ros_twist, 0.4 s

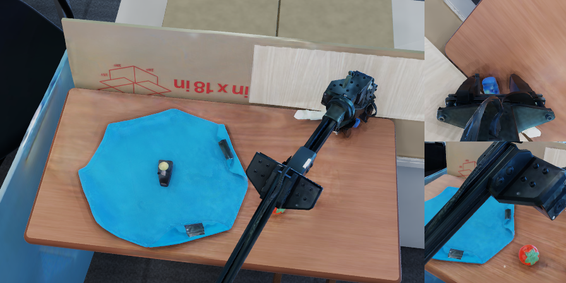R 453 -242 16, 14 -12 -98, -70 69 -18, 40. Camera -196 -40 965, 52 6 -85, 12 -99 0

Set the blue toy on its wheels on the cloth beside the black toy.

twist: {linear: {x: 0.001, y: 0.000, z: -0.001}, angular: {x: 0.00, y: 0.00, z: 0.01}}
gripper: {position: 0.021}
